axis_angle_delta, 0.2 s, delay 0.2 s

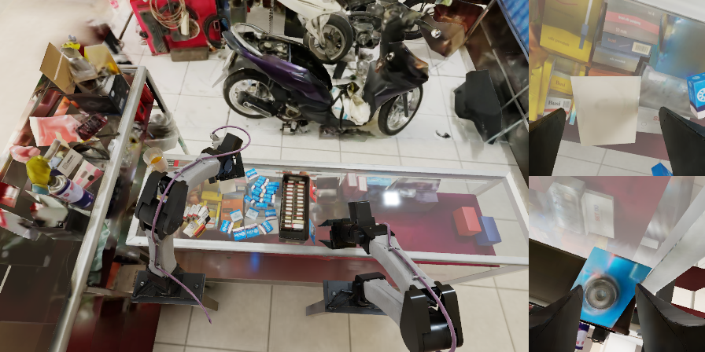R 194 -194 47, 29 32 -90, -94 -9 -33, 46. L 400 166 42, 43 11 -90, 27 -96 2, 83. Camera -104 10 1003, 47 1 -88, 5 -100 1

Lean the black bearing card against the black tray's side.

right position: 2.7 -1.2 5.4; rotation: 0.25 -0.97 -0.04 12.4; gripper: 4.7
left position: -0.8 0.3 -1.9; rotation: 0.09 0.95 0.30 1.5; gripper: 8.2
